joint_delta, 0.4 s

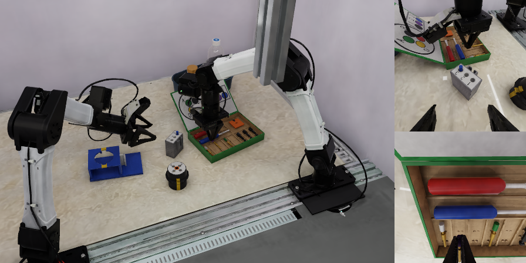R joints 41 116 88 -65 -2 29, 273 -155 47, -7 -1 -100, 19 -98 0, 6. L joints -32 113 68 -3 53 41, 315 38 100, -9 -89 -45, -100 9 1, 60. Camera -643 245 909, 72 -27 -64, -36 -93 -1

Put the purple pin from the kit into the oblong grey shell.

R565368433593595551494 L500500500500500500501
